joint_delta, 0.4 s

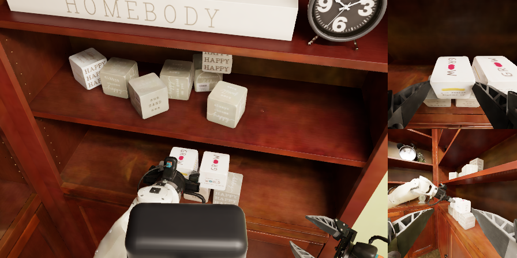R joints -134 -62 126 -114 47 -6 71, 279 -237 190, 58 81 9, 81 -58 0, 85. L joints 82 -76 -58 -117 -38 49 41, 499 46 128, 86 -16 -49, -18 -98 0, 80. Camera -112 -11 889, 72 2 -70, 3 -100 0

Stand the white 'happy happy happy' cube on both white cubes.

L536528511394448527579499
